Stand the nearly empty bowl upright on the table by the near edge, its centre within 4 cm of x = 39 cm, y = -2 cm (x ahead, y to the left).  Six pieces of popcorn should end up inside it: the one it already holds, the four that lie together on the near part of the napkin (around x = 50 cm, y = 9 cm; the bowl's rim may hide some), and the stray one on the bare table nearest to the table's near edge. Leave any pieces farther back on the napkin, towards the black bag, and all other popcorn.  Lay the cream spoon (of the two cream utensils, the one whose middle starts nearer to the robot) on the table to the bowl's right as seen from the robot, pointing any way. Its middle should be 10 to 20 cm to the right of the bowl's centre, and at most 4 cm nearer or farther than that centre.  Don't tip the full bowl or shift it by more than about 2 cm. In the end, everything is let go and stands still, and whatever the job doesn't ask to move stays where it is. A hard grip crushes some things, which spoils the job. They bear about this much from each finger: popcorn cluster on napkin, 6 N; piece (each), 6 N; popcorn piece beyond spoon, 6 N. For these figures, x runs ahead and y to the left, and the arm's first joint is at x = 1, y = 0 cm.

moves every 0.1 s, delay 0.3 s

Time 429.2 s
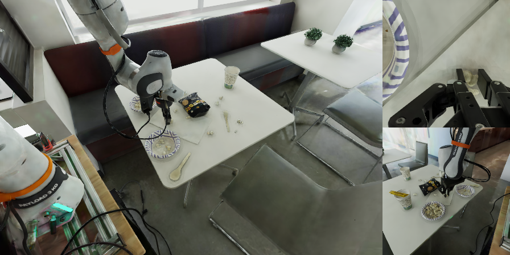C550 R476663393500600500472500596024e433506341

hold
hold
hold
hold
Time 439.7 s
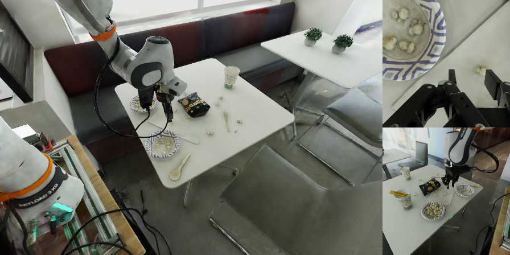C550 R480648385500600502472498596043e428496329

R505513515497504501500
R505512514497504501500
R505512513498504500500
R504512513498503500500
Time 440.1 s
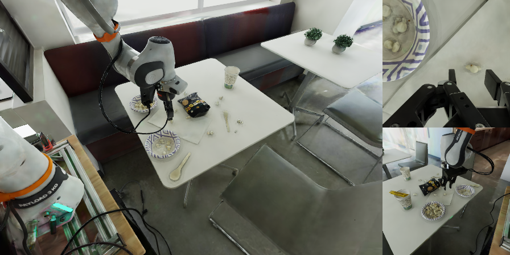C550 R480650391500600502476498597043e429498333

R504511511498503500500
R504510509498502501500
R504510506498502501500
R503509504498502501500
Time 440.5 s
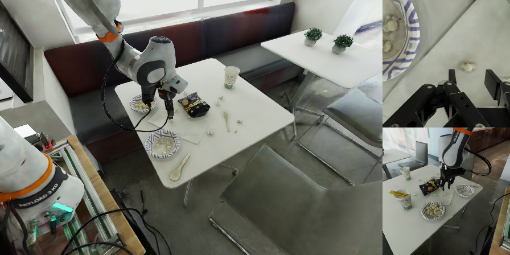C550 R480651393500600502478498598043e430499335

R503509504498502501500
R502508503498502501500
R502507503
R502506503
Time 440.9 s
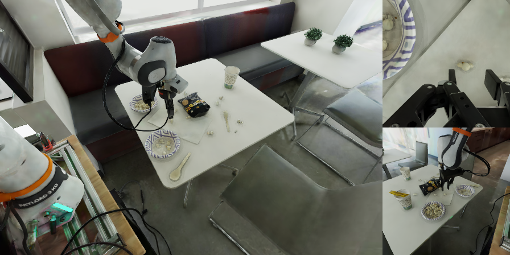C550 R481652394500600502478498598043e430500335

R501503502
hold
hold
R500498499
